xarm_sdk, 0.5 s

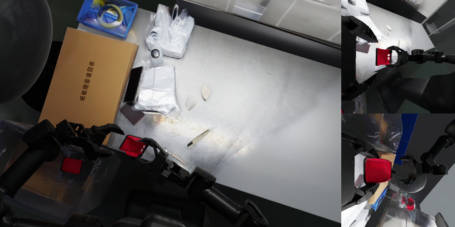R 332 177 127, 38 92 1, 86 -36 36, 76. L 330 235 188, 0 -71 -71, -86 36 -36, 94. Camera 315 15 1502, 13 3 -99, 19 -98 -1
right.set_servo_cartesian([332.4, 176.9, 126.6, 87.8, -69.0, 159.8])
right.set_gripper_position(686)
left.set_servo_cartesian([329.7, 235.5, 188.2, -153.3, -37.7, -129.4])
left.set_gripper_position(848)

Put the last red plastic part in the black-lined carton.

right.set_servo_cartesian([332.5, 177.0, 128.6, 87.1, -69.0, 160.2])
right.set_gripper_position(497)
left.set_servo_cartesian([329.5, 235.3, 188.4, -153.3, -37.7, -129.4])
left.set_gripper_position(850)
